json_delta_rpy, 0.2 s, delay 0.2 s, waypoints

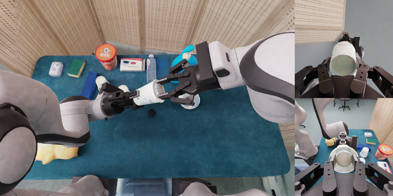R 356 -46 418, -6 82 -58, 100 8 1, 37. L 347 22 361, 6 -81 58, -4 58 82, 55. Camera 153 -11 849, 37 2 -93, 6 -100 0

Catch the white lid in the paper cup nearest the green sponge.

{"right": {"position": {"x": 0.9, "y": 0.3, "z": -0.5}, "rotation": {"roll": -0.1, "pitch": 0.5, "yaw": -0.1}, "grip": 0.90}, "left": {"position": {"x": -0.1, "y": 0.2, "z": 0.4}, "rotation": {"roll": 0.3, "pitch": -0.1, "yaw": -0.1}}}
